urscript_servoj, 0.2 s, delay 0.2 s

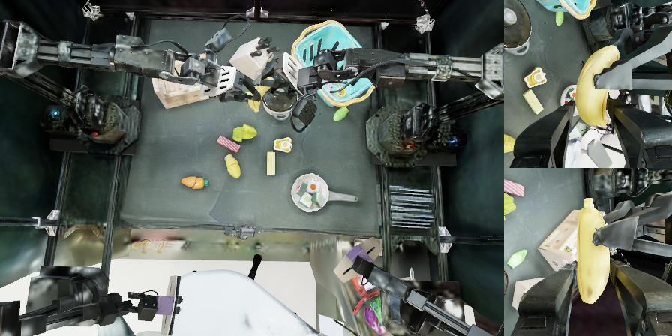R joints -7 -16 24 11 28 -98, 30 -17 289, 0 82 -58, 9 58 81, 29. L joints 1 -12 21 -1 26 -75, -1 1 285, 0 -81 -58, -25 -56 79, 29. Camera -317 -1 994, 20 0 -98, 4 -100 1
servoj([-0.1164, -0.2838, 0.4130, 0.1990, 0.4809, -1.7030]) # right
rq_move(126) # right
servoj([0.0181, -0.2075, 0.3673, -0.0132, 0.4554, -1.3088]) # left
rq_move(129) # left

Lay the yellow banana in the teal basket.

servoj([-0.1164, -0.2839, 0.4109, 0.1993, 0.4846, -1.7031]) # right
rq_move(187) # right
servoj([0.0177, -0.2075, 0.3673, -0.0135, 0.4541, -1.3089]) # left
rq_move(168) # left
